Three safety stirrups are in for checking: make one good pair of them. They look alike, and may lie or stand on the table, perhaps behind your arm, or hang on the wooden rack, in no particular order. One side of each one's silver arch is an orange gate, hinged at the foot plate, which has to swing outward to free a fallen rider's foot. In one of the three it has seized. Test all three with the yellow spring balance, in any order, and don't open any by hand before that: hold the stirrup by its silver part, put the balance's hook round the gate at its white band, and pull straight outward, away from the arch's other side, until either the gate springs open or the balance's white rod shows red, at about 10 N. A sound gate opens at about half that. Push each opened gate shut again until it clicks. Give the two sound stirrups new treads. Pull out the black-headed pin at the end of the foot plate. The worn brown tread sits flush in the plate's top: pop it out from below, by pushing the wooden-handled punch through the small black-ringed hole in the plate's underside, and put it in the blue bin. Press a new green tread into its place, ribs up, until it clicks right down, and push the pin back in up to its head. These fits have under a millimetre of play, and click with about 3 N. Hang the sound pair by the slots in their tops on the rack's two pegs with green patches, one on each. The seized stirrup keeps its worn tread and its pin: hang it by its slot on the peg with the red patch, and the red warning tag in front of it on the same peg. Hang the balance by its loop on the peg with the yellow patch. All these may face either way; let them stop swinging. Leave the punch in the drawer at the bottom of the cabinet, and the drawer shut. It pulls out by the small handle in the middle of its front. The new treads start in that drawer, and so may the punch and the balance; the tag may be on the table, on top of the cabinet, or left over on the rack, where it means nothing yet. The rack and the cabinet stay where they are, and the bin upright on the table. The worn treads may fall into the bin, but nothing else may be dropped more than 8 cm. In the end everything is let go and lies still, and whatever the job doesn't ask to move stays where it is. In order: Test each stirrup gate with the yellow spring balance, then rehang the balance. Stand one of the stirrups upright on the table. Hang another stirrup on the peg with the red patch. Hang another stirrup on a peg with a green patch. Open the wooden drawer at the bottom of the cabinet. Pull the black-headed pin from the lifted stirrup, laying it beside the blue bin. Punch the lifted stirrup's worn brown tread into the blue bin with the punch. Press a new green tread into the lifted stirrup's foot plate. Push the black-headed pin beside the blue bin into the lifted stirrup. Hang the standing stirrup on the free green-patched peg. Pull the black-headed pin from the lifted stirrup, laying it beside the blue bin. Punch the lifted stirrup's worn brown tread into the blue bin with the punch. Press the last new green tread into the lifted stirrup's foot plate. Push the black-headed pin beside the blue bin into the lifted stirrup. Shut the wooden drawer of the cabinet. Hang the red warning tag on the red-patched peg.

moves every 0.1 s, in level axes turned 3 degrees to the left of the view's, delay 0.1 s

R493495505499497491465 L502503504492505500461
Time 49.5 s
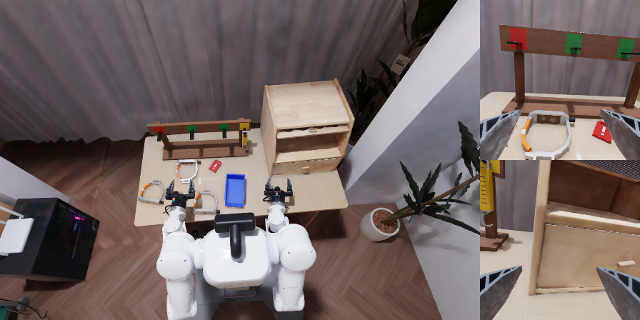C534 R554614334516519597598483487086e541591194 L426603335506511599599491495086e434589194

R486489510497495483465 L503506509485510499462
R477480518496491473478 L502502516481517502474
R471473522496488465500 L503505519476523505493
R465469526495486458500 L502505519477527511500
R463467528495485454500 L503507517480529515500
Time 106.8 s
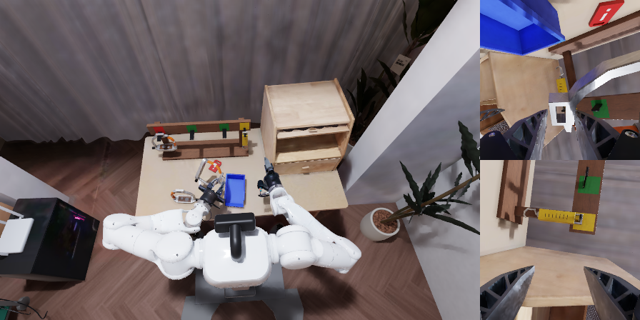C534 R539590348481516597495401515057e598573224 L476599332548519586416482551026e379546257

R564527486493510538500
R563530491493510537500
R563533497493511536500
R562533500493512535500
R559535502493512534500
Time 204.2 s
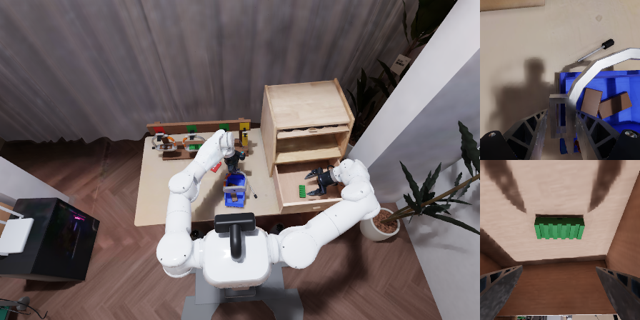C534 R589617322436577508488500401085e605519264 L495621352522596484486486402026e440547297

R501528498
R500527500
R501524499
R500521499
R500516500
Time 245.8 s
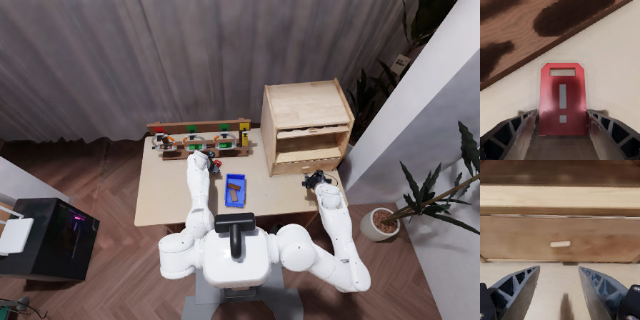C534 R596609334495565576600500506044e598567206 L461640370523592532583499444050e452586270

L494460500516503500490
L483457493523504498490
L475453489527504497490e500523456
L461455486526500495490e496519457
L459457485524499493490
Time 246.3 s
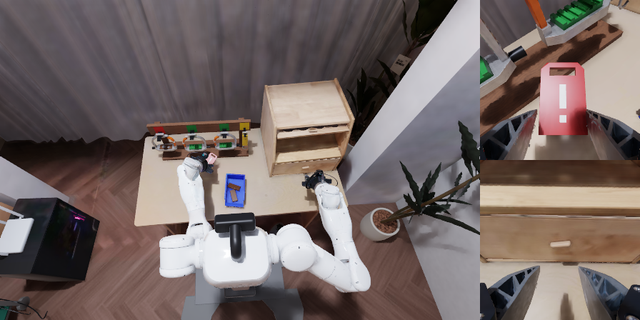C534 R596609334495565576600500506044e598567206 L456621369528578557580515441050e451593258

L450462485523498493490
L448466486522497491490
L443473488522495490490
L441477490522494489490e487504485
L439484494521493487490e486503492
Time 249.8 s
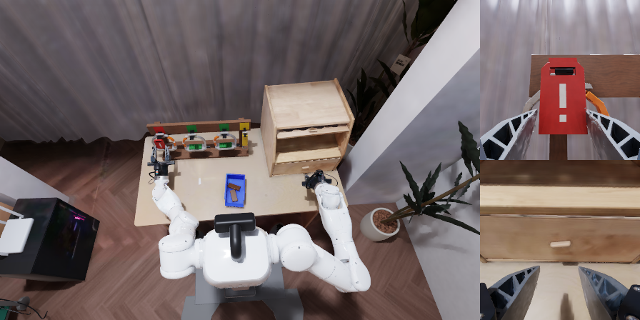C534 R596609334495565576600500506044e598567206 L393596387500461592600500499049e433586268

L501499506
L501499506
L502500507
L501499506
L501500503
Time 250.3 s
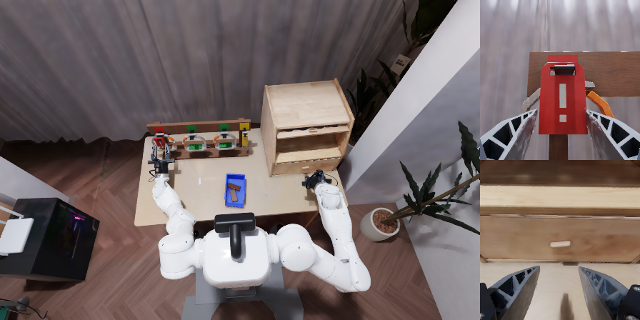C534 R596609334495565576600500506044e598567206 L393596390500461592600500500049e431584271

L501500501
hold
L501499501
L501499501
hold
hold
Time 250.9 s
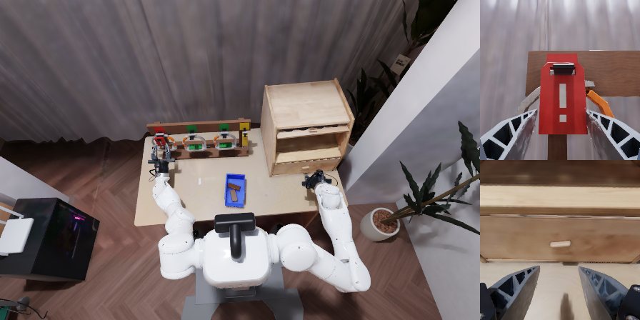C534 R596609334495565576600500506044e598567206 L393596391501461592600500499049e430583272

hold
L500501500
L500502500
L500502500499500500521
L500501500499500500521
L501501500500500500518
L502502500
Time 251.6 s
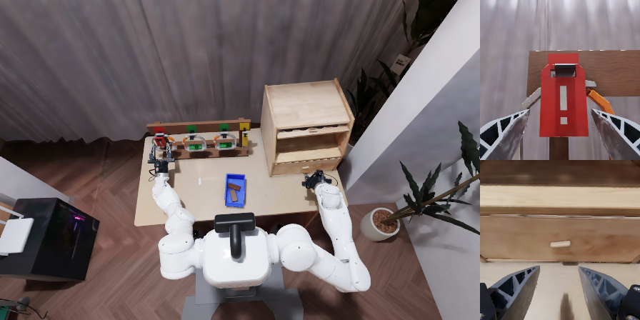C534 R596609334495565576600500506044e598567206 L393596391501461592600500499066e430583272

hold
hold
hold
L500503493
L500507485
L500511478
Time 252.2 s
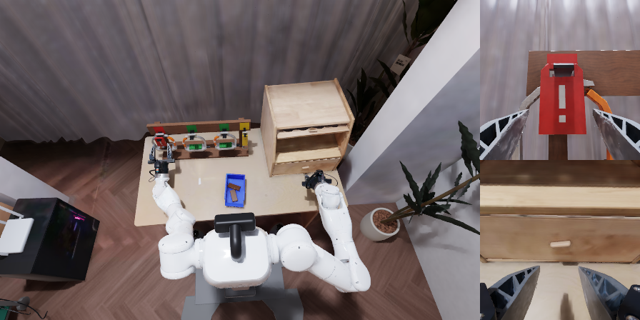C534 R596609334495565576600500506044e598567206 L393597390501461592600500499069e430584271

L500511476
L500509479
L499507483
L499503491
L500502497
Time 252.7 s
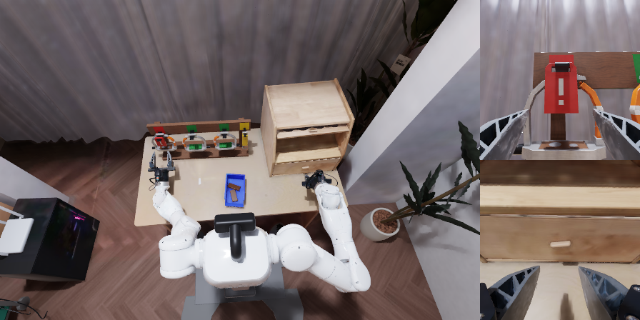C534 R596609334495565576600500506044e598567206 L393601380501461592600500499069e435589264

hold
hold
hold
hold
hold
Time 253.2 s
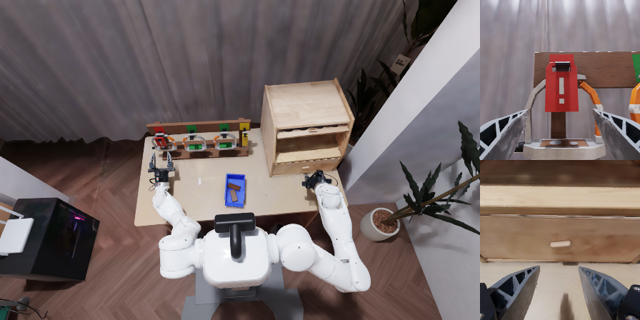C534 R596609334495565576600500506044e598567206 L393602379501461592600500499069e435590264

hold
hold
hold
hold
hold
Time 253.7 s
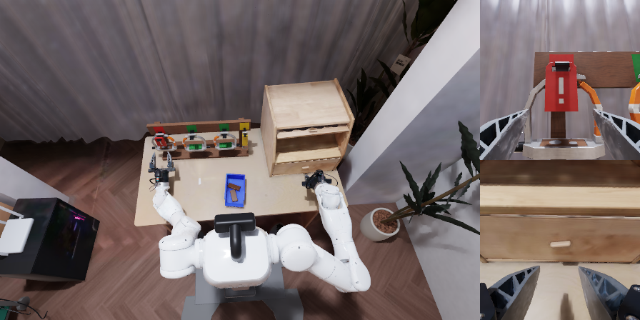C534 R596609334495565576600500506044e598567206 L393602379501461592600500499069e435590264

hold
hold
hold
hold
hold
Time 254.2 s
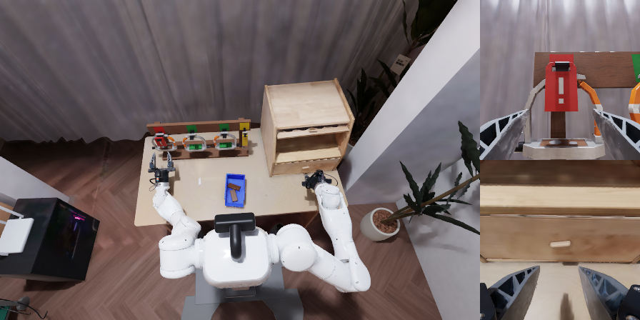C534 R596609334495565576600500506044e598567206 L393602379501461592600500499069e435590264

done
